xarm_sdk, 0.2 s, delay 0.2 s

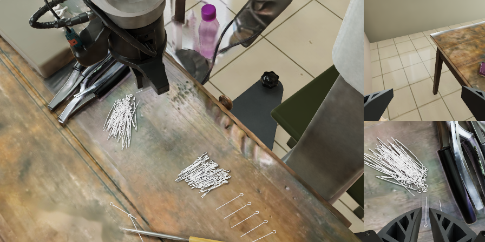R 174 -241 29, 0 0 -100, -26 -97 0, 10. L 254 423 289, 76 -30 -58, -37 -93 -1, 90. Camera 356 36 538, -30 -34 -89, -75 66 0
right.set_servo_cartesian([174.1, -241.3, 28.7, -179.9, 0.0, -14.8])
right.set_gripper_position(91)
left.set_servo_cartesian([254.0, 422.7, 289.5, -179.5, -54.4, -22.1])
left.set_gripper_position(850)

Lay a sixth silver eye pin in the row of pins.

right.set_servo_cartesian([173.2, -241.3, 11.6, -181.3, -0.2, -14.8])
right.set_gripper_position(89)
